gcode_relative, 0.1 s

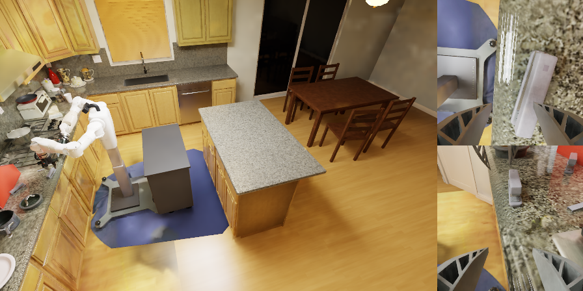R 409 116 45, 17 85 -50, 98 -20 0, 47. L 429 314 70, 10 -5 -99, 99 12 10, 42. Camera -608 2021 1444, -22 -74 -64, -96 28 0

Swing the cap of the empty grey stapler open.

T1 G91 G1 X6.3 Y14.9 Z-2.9 A0.0 B0.3 C0.7 S48.9
T2 G91 G1 X4.4 Y-7.2 Z0.9 A0.4 B0.8 C-2.5 S42.1
